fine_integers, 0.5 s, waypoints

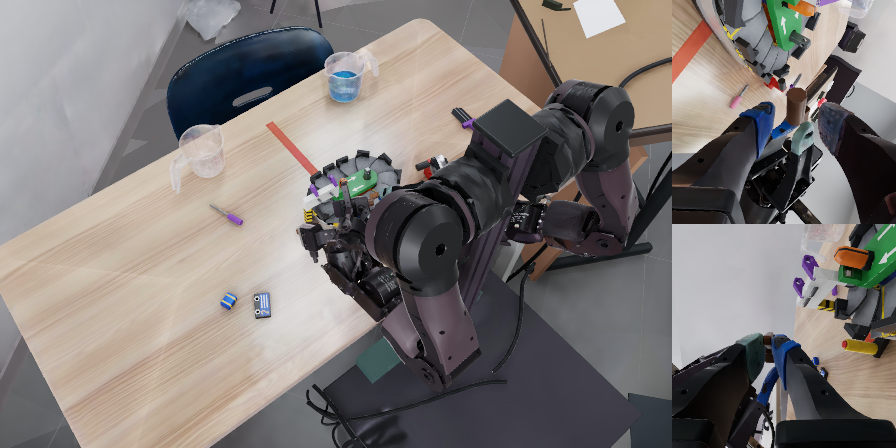R 227 0 150, 80 60 -1, 11 -15 -98, 4. L 225 52 152, 58 -62 -53, 57 -15 81, 30. Camera -261 462 1105, 43 -31 -85, -59 -81 0
22676,-14,15012,-15353,5878,-8630,443,22463,5226,15215,18376,10953,2619,2980

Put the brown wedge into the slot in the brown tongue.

22689,-38,14956,-15415,5856,-8639,0,23202,4479,14744,18366,10899,2626,0
